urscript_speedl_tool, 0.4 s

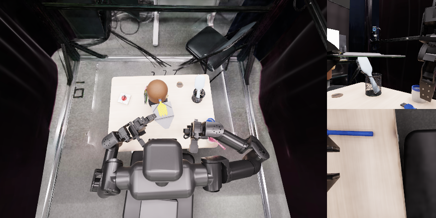R 184 1173 248, -9 98 16, -99 -9 5, 31. L -48 1070 332, 84 -1 54, 0 100 1, 2. Camera 1270, 1 94 33, 100 -1 0

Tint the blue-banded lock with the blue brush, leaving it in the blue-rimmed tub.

speedl(in_tool([0.022, -0.075, 0.026, 0.14, -0.10, 0.14]), a=5) # right
rq_move(182) # right
speedl(in_tool([0.000, 0.000, 0.000, 0.00, 0.00, 0.00]), a=5) # left
rq_move(255) # left
